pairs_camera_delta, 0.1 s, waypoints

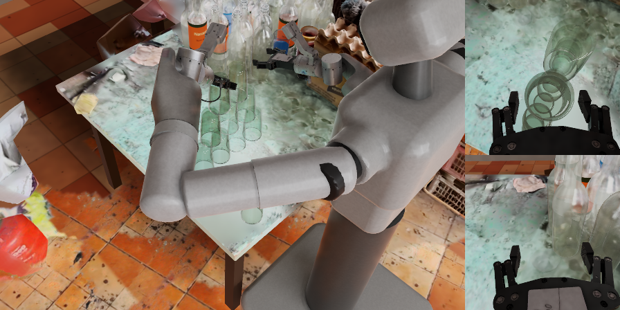R 102 -321 1555, -77 -28 58, 61 -58 53, 70. L -39 -195 1282, 24 -4 97, 94 26 -22, 69. Camera 1176, 2 -64 -76

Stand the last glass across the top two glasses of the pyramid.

L: position x=-3 y=+0 z=-32 rotation rx=+0.8 ry=-0.4 rz=-0.3 grip=+1
